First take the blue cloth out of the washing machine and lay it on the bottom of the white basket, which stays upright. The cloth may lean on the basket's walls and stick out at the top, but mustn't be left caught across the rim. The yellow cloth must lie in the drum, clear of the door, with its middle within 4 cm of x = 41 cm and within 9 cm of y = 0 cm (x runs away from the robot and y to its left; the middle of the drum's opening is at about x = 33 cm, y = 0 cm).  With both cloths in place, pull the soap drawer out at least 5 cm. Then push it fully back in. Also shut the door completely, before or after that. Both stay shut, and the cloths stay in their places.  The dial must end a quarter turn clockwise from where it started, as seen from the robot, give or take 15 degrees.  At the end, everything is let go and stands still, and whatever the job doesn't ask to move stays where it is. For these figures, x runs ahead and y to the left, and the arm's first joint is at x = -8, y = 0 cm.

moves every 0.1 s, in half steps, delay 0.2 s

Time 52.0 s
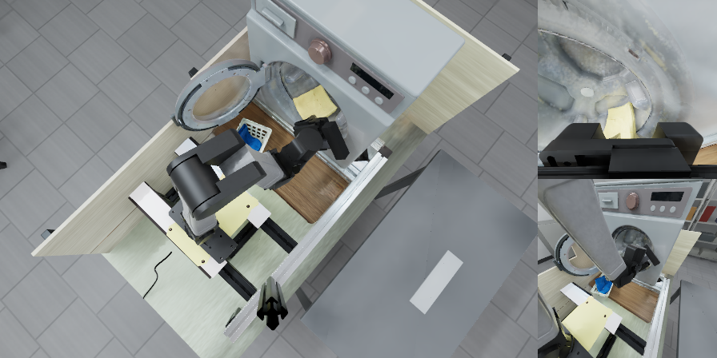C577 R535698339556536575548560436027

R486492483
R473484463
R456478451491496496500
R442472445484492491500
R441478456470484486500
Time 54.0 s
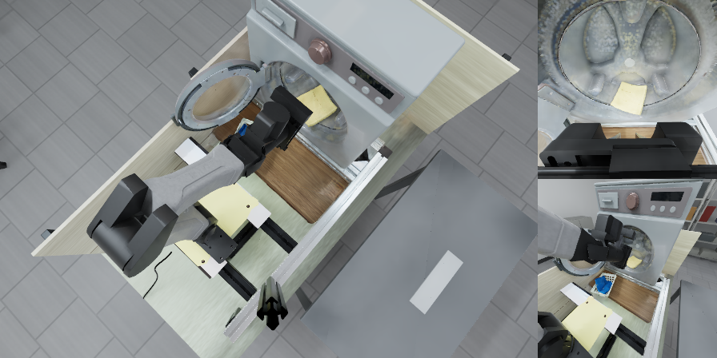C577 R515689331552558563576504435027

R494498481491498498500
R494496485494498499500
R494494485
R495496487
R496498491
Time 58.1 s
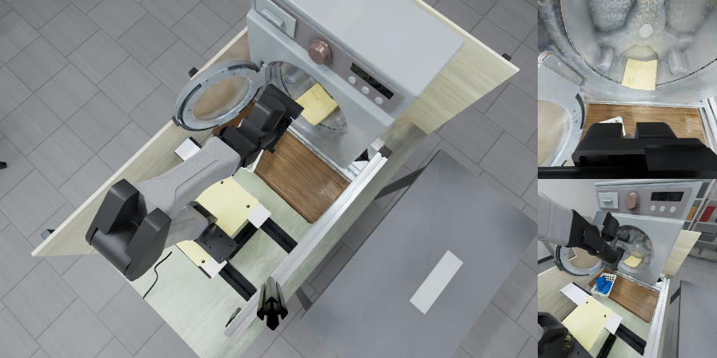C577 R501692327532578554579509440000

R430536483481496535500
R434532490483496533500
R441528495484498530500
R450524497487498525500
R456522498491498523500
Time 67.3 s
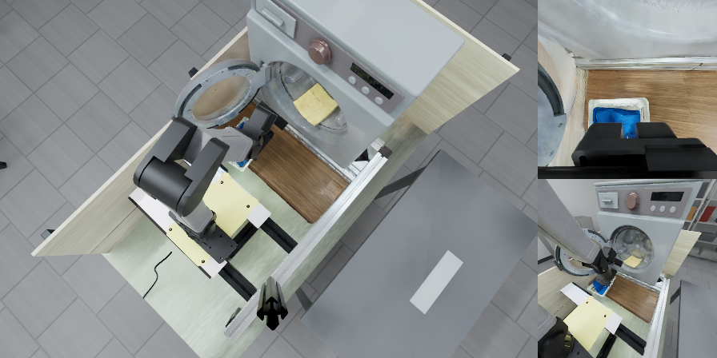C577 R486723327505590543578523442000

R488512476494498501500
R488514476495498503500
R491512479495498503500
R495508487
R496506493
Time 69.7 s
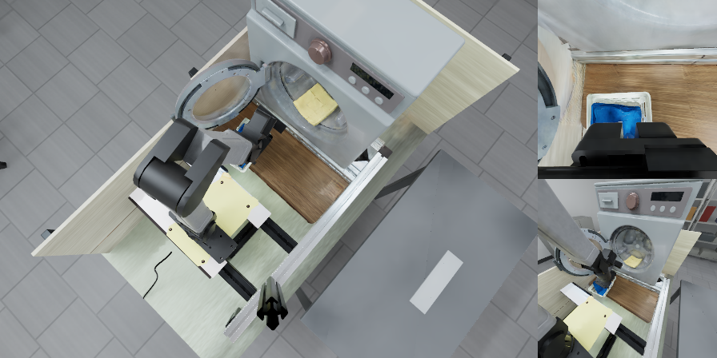C577 R484724324504591542578523442000

hold
hold
hold
hold
hold
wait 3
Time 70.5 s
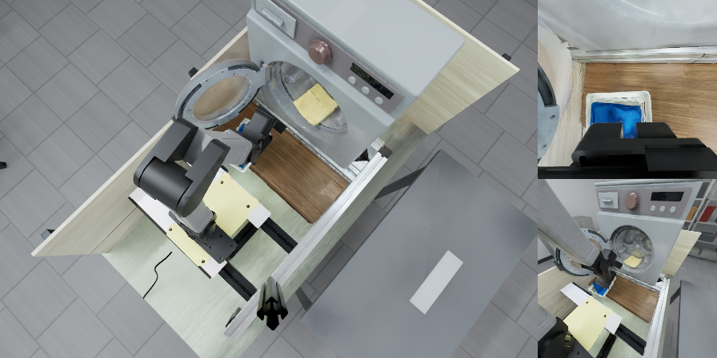C577 R484724324504591541578523442000

hold
hold
hold
hold
hold
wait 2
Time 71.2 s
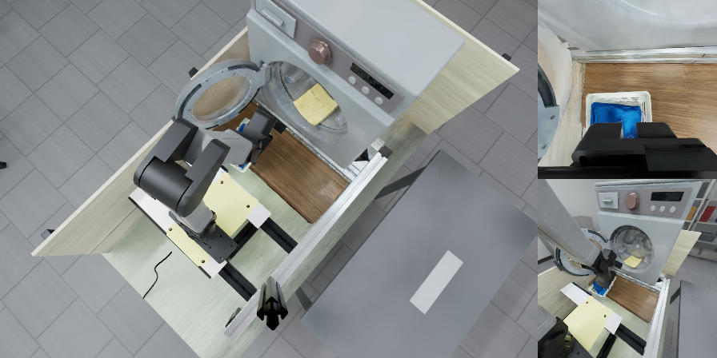C577 R484724324504591541578523442000

hold
hold
R500480490
R498458480
R498436472
R498420472
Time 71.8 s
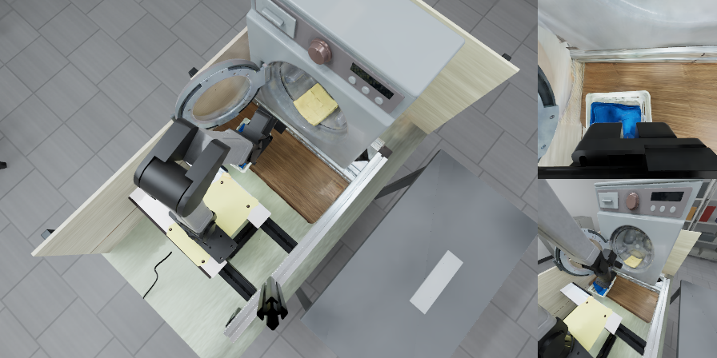C577 R484723323503592540577523441000

R498406474
R497396476
R498396480497494503500
R494404481497494503500
R486442476495494505500
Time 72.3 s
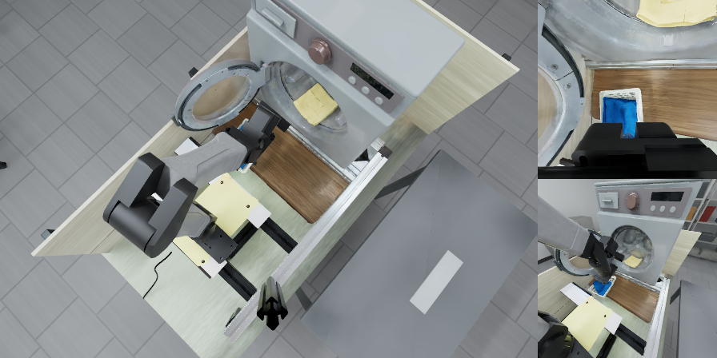C577 R487705321507590543577522441000

R480474476493494506500
R479494478495496505500
R485496487
R491494496
R493492497
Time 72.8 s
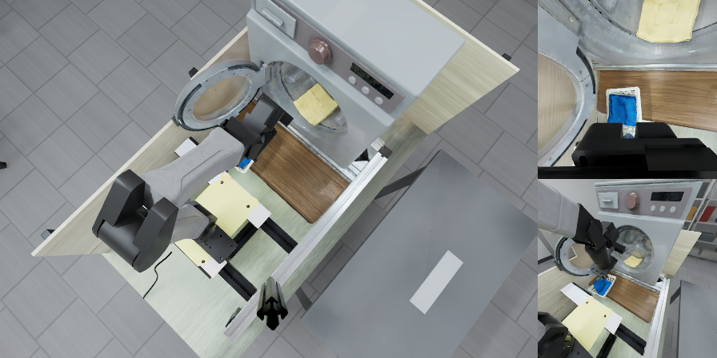C577 R487698318505592540577522440000

R494494499
R496496499
R495502497
R497504497
R497506497
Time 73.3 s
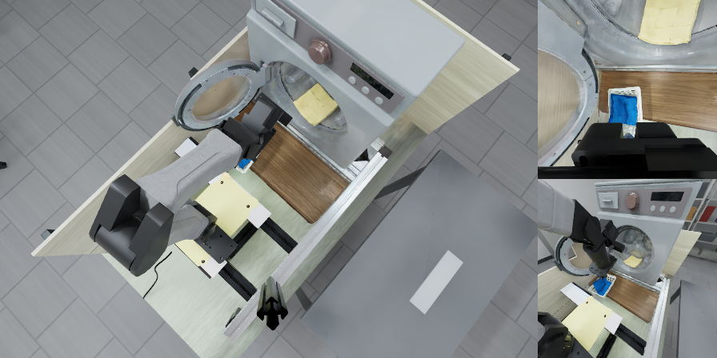C577 R486697318505591542578523442000

R497506497
R497506497
R497504497
hold
hold
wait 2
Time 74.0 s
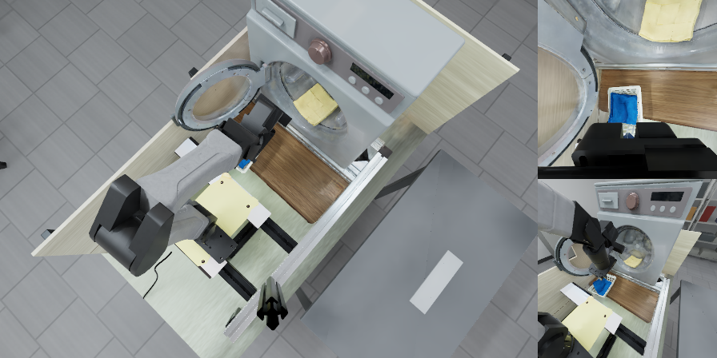C577 R486697318504591541578523442000

R495468503505500493500
R489436505509500484500
R479396509514500472500
R479370509517502465500
R484354512518506461500
R488350509518510461500
R487356505516512462500
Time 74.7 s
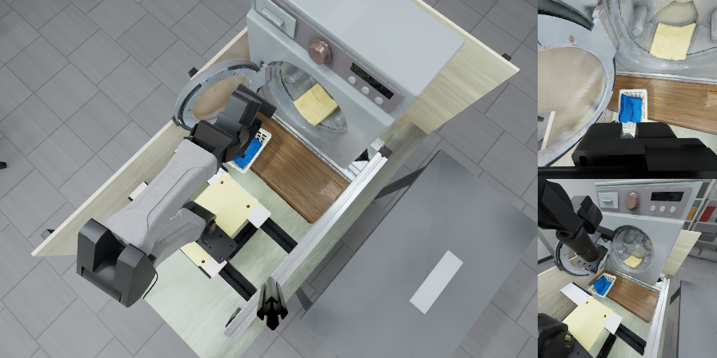C577 R480679320515583553585517450000

R486362501514514464500
R483366506509516469500
R481368515506516474500
R469384536498516484500
R461404554490514492500
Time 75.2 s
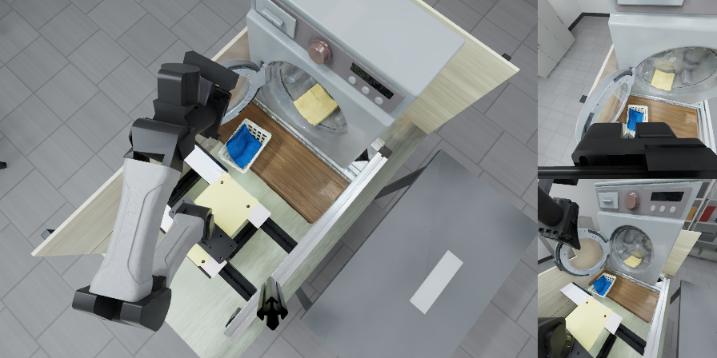C577 R472651324529570565589505455000

R461448562485514497500
R465480563487516497500
R466498557489514498500
R480492537495514497500
R479494550502512498500
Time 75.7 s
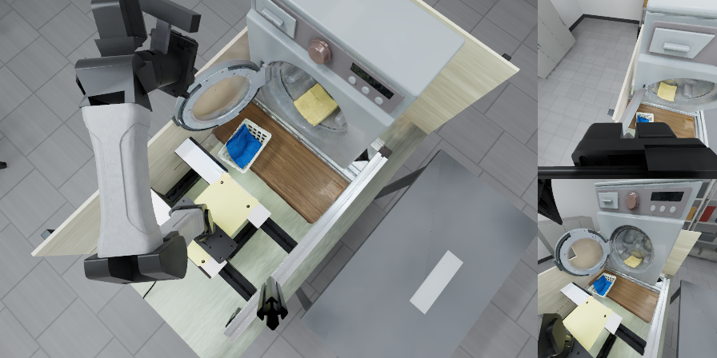C577 R462640337531573560589500454000

R475504559503512497500
R465508574503510497500
R473534570504508499500
R487552558508508498500
R496546546512508499500
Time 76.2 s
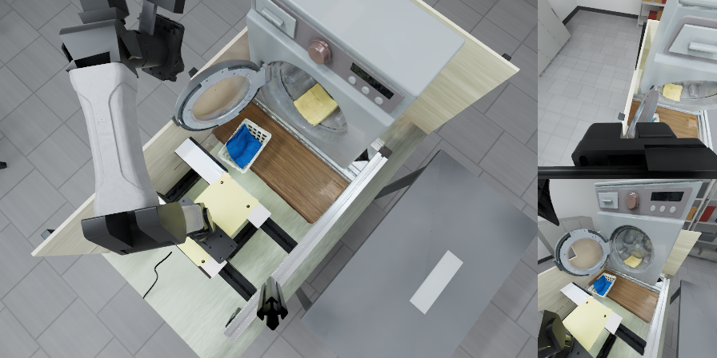C577 R455643346533576557588497453000

R509554523512508499500
R520546506516508498500
R519526504518508500500
R530494489522508499500
R540478479524510497500
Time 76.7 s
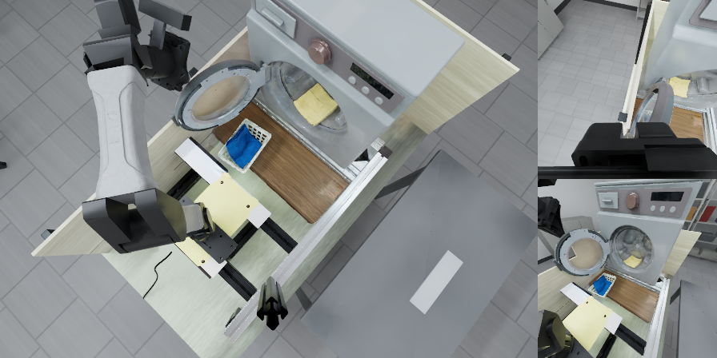C577 R456658344534577554587495452000

R547476463521510495500
R555480453519510492500
R558484450516510490500
R559490452514510489500
R565492454514510489500
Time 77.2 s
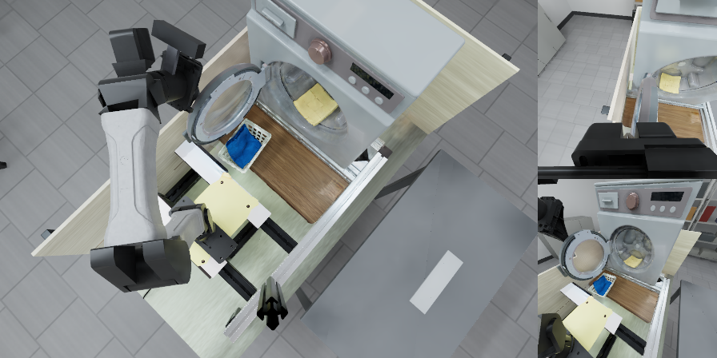C577 R464656334537571559585500447000

R571492459514510489500
R570494464512508489500
R571492471512506489500
R573492479512504489500
R573492486512502489500
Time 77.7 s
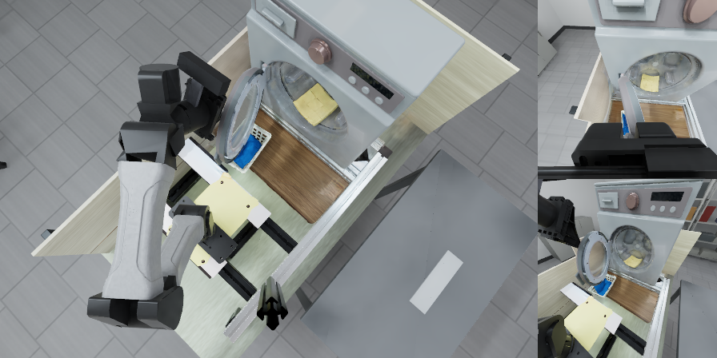C577 R478656321547566559579499439000

R574490493512500489500
R579488503514498489500
R580486508514496489500
R582486516515496486500
R583484524515494486500
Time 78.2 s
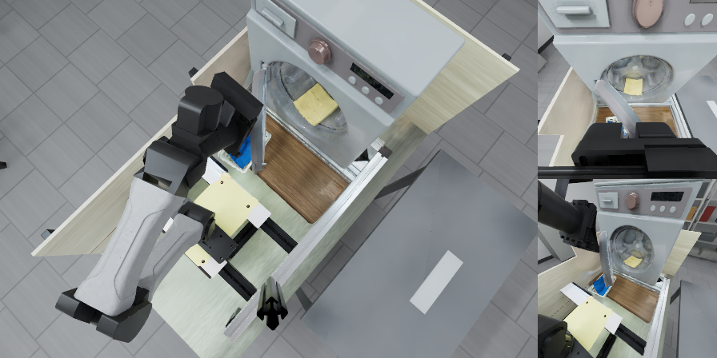C577 R495658314554562557572500431000

R585484530515496484500
R593482538515498484500
R597484546515498484500
R593484547515500484500
R589482549514500482500
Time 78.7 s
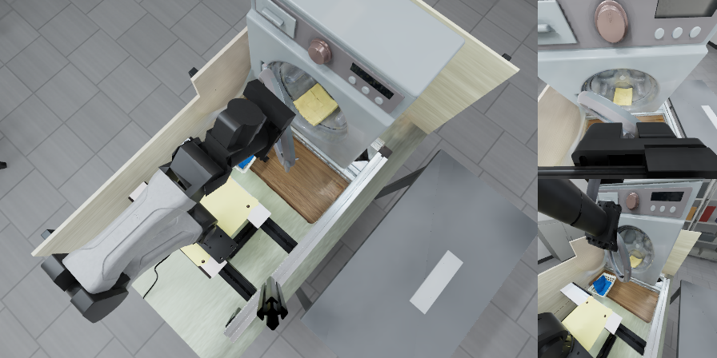C577 R510658315559556558570501429000

R579474550514500482500
R574472547514502482500
R566470545513502485500
R558464540512502483500
R554460537513502485500
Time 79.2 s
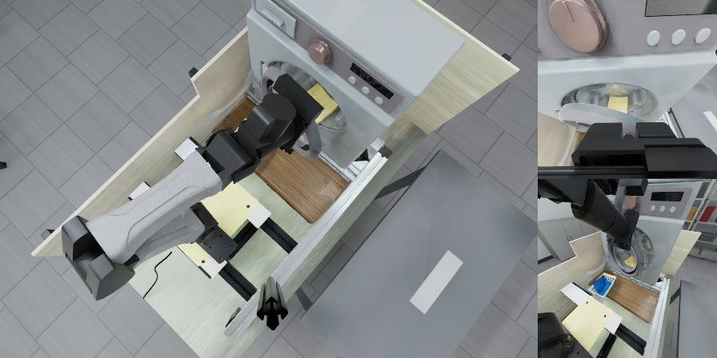C577 R521661321561554559569501428000

R551456534513502485500
R548454530513504485500
R544454531513502485500
R542454531511502485500
R544456533511502485500
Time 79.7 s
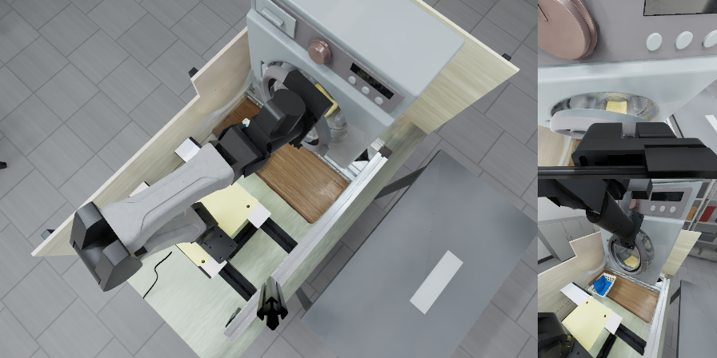C577 R525662323562552559569501427000

R542456531511502487500
R537456526511502487500
R532456523509502488500
R530456522509502488500
R530458522509502488500
